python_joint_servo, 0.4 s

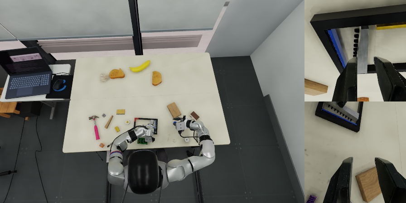R joints -33 -77 50 23 26 -40 46, 281 -196 112, 32 71 -63, 88 1 47, 29. L joints -58 10 -62 16 69 -33 -74, 273 -36 31, 34 -8 -94, 22 98 0, 21. Camera 68 -35 1104, 35 -2 -94, -7 -100 0
right.servo_j([-0.581, -1.348, 0.869, 0.408, 0.451, -0.695, 0.811])
right.gripper.move(0.029)
left.servo_j([-1.020, 0.168, -1.084, 0.276, 1.209, -0.575, -1.289])
left.gripper.move(0.021)

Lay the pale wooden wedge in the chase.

left.servo_j([-0.908, 0.304, -0.918, 0.055, 1.103, -0.442, -1.428])
left.gripper.move(0.039)
